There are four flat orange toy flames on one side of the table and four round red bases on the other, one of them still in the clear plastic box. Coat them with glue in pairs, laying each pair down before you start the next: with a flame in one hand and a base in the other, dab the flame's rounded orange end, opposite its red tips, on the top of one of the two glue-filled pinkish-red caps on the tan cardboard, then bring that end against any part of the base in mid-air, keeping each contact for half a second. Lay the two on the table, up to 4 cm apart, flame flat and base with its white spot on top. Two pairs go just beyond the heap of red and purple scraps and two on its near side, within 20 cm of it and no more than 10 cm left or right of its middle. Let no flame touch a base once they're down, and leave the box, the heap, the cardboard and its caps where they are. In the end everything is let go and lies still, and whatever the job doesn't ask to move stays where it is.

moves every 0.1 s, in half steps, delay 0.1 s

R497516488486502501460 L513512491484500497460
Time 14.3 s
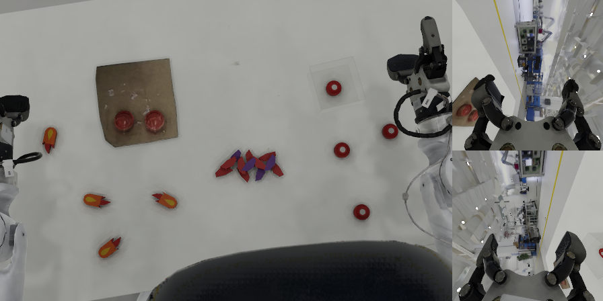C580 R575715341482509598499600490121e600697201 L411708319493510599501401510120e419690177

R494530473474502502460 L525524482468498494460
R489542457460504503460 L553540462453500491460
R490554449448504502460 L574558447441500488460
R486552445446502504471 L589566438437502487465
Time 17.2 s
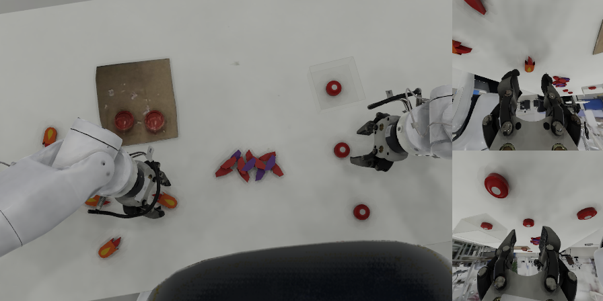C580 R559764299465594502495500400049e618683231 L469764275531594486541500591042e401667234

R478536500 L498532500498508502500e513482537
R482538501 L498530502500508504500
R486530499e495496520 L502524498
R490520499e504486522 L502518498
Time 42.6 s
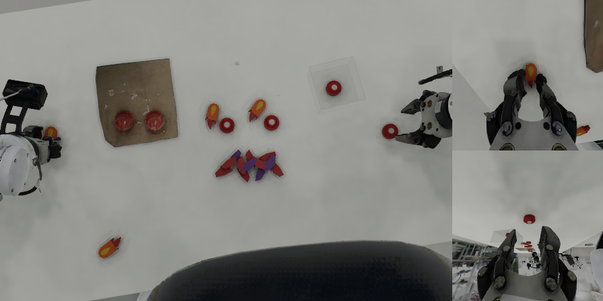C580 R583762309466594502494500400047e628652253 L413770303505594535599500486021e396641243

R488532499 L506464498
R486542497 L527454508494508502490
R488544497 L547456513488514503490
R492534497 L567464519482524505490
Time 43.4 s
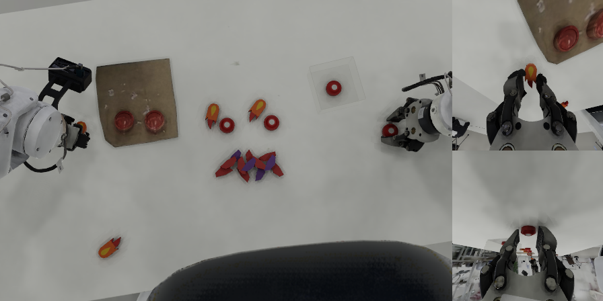C580 R580771309465594502495500400028e624656256 L432760304505600509592499460021e408636255

R502500500500500498473 L571492523479532515490e579520546
R500482498500500500473 L565504519481526513490e574530535
R498462498500500500473 L561516516485520509490
R475448488500494502490 L533522510494510504490
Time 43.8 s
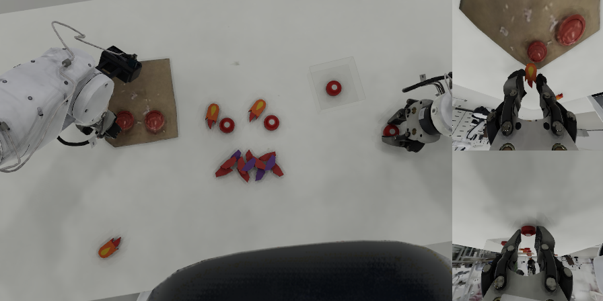C580 R580768308466594501495499400028e625655255 L445761307496600494582500443021e421640262

R451446478502490504490 L514524505
R434458465501484508490 L498516502
R432470463501480508490 L500508500
R431480461499478508490 L500506498
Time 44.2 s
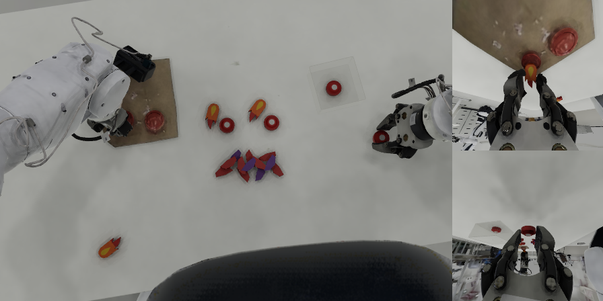C580 R569760302462593498506500400028e627652253 L446763308496600494582500442021e425643264

R431486459499478508490 L500506498
R427490457499478508490 L500506498
R427490455499478508490 L500506496
R427490455497478508490 L500504496
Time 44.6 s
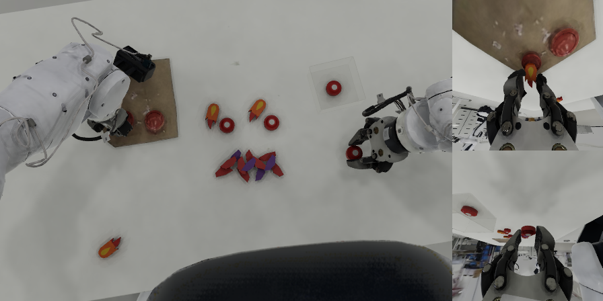C580 R555758293458591491521500402028e626652255 L446764309496600494582500442021e425643264

R429490455497478508490 L500504498
R429490455497478508490 L504486494
R429490453497478508490 L511470491
R429490455498478506490 L548466469506504496490
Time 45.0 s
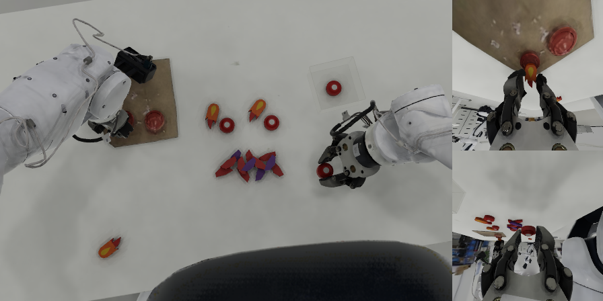C580 R541756285455588483535500406028e622654258 L447762307496600494582500442021e424641264

R431490455498478506490 L582474452513508491490
R444492464498482506490 L609488430517516483490
R460494471498486506490 L611498428524518480490
R481496485498492502490 L614504422524520476490e475518486
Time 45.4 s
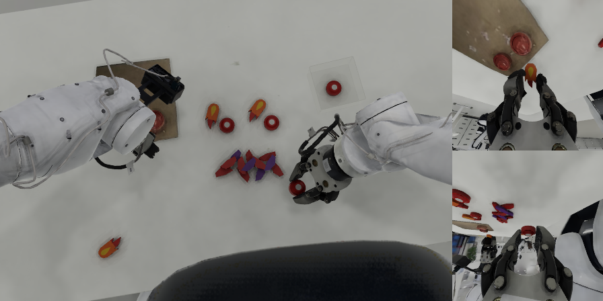C580 R529755277454586476547500412028e618656262 L469759295508599511575502434021e420638262

R494498494e491488513 L612506420524520476490e481534487
Re495484512 L612508418520518475490
R500498504 L614508418520518473490
L614506422520518473490
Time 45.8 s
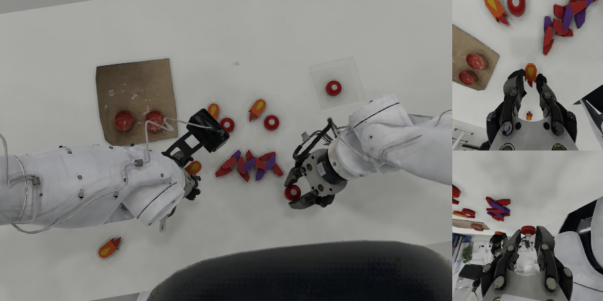C580 R529755277455586475548499412028e617655264 L488760283525594525568502426021e419644261

L614508418518518473490
L613504430518518473490
L611500438518518473490
Re495488510 L582490472514516479490
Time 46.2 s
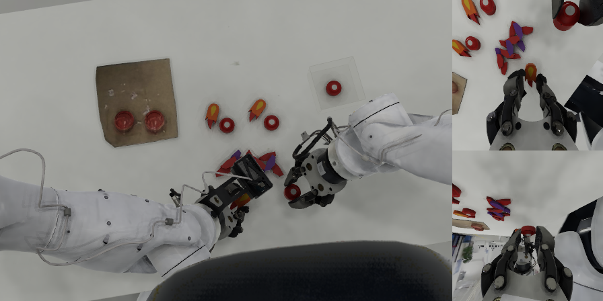C580 R529755277455586475548499412028e616655264 L512760270546582534558501418021e423653260

Re495486510 L552488496509512485490
L521490512507504492490e496510494
L508496503e494510494
hold
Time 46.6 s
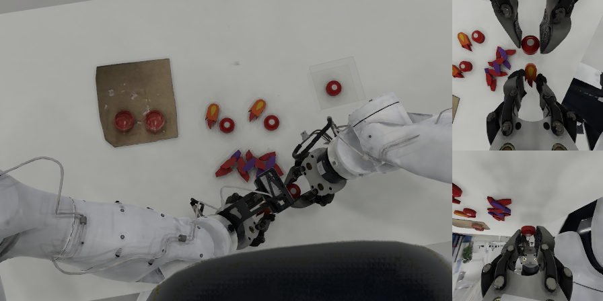C580 R529754277455586475548499412028e616654265 L518759270553578534554500416021e426657259

hold
hold
hold
hold
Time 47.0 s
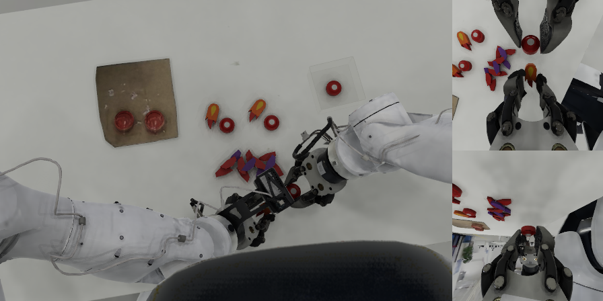C580 R529755277455586475548499412028e616654265 L518759270553578534554500416021e426658259

hold
L508496507
L517490513
L521488516
L521488514
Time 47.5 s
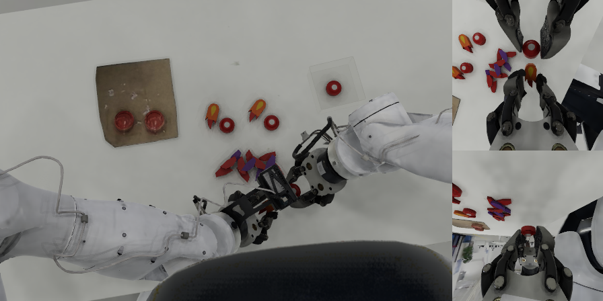C580 R529755277455586475548499412028e616653265 L521757271553578534554500416021e427657259

L511494509
L508494507
L508494505
Re495488508 L508494505
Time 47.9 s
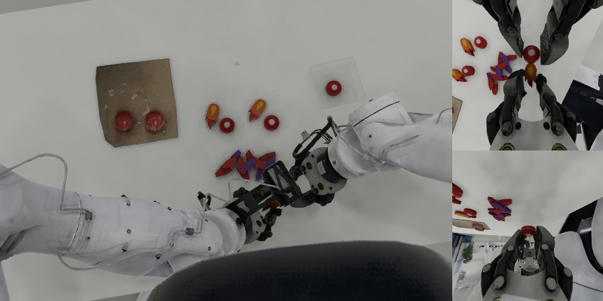C580 R529755277455586475547500412028e616653265 L521757272552578534554500416021e428657260

Re495488510 L508494505
L510494505
L508494505
L508494505
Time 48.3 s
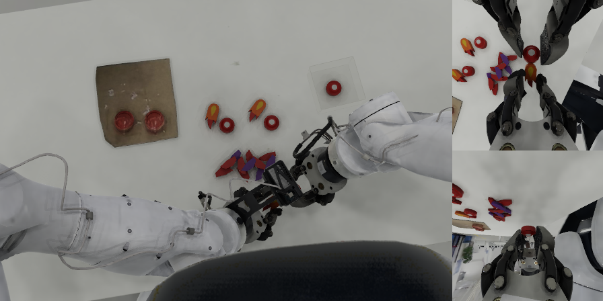C580 R529755277455586475547500412028e616652266 L521757272552578534554500416021e429658260

R516500503 L496502498496486506490
R535502511 L486508493491470513490
R552506504 L489524489480452521490
R560508496 L495536484470440526490
R557508482502518494490 L505536490466436524490
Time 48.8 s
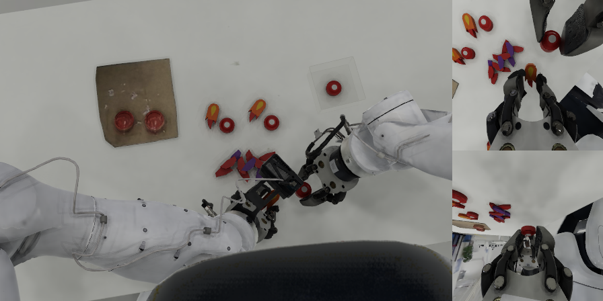C580 R537755277455586475548500412028e620651262 L519761272528588537578501438021e434661260

R556510478505536488490 L506536494463436519490
R552510470503556482490 L502538496469446514490
R551508466504568478490 L493538508475452514490e581470522
R547506459499558480490 L489534511487470511490e551484510
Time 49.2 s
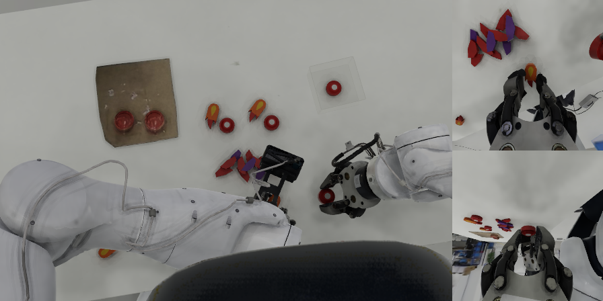C580 R547757274460592496512501401028e629649252 L521767270508597522596498472021e447663261

R543506459497544486490 L491524509500494506490
R526506478499524492490 L490516497500502504514
R509504489498508498490 L492510493498500502512
L492506493498500502510
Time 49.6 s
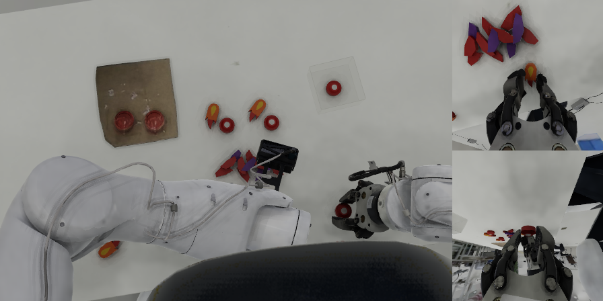C580 R552758269466594502492499400028e633648246 L521769272506597523597500474030e452662262

L492506493
L492506495
L492506495
L494506496
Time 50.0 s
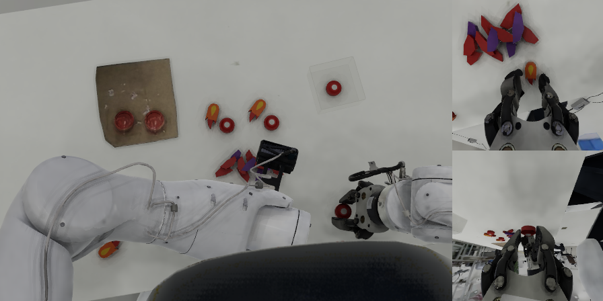C580 R552758269466594502492499400028e632649247 L520769272506597522597500474031e452662262

R480504503 L496504496
R456510503 L498502498
R432516501 L494482498e501472514
R422520502 L490464497e497458520
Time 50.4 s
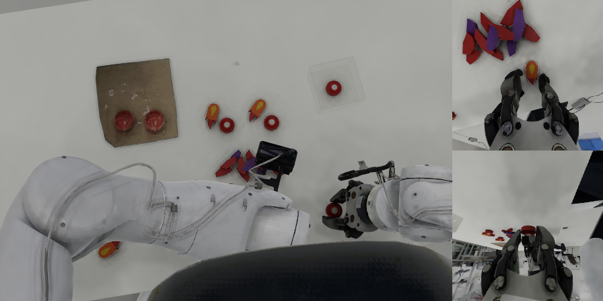C580 R545760270466594503491500400028e628652252 L519769270505598520597500476031e450659263

R420526502 L448458494496510502510
R422532502e443554536 L403464481488514503510
R446540500e455550519 L369478481481522509506
R468542498 L367488474475528510500e463400519
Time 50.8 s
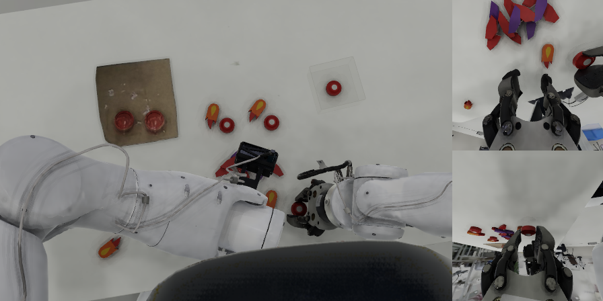C580 R530766270465594502492499400028e618660259 L504763266505599511594499466041e443647267

R490534499 L359494478475530516500e475408514
R496520502 L355494482477530518500
R500510502502500500514 L357496478477530516500
R500504502502500500512 L357496476477530518500
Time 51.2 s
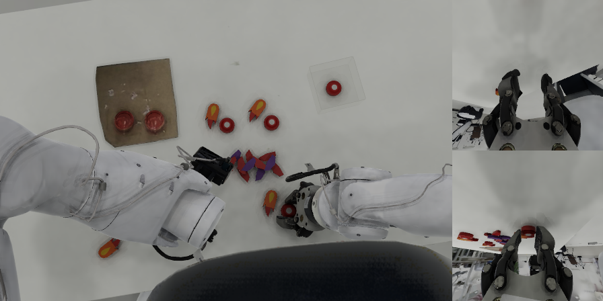C580 R529770270465594503492500400033e615664261 L474762259494599489582499443041e438632269

R502502500500498498510 L363496476478528521500
L371496477478528521500
L405496483483524519500e494492500
L434498493489518515500e500500500
